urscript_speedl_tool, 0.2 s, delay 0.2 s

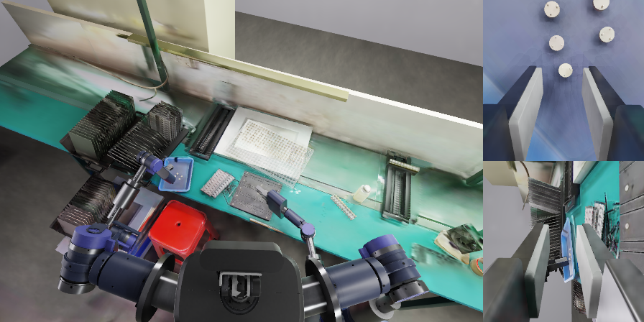R 106 1148 576, -67 17 72, 16 98 -8, 16. L -369 1244 688, 17 97 19, 75 0 -66, 24. Camera 1272, 2 84 54, 100 -2 0

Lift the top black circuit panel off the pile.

speedl(in_tool([0.000, 0.000, 0.000, 0.00, 0.00, -0.01]), a=5) # right
rq_move(213) # right
speedl(in_tool([0.017, 0.000, -0.067, 0.00, 0.00, 0.00]), a=5) # left
rq_move(186) # left
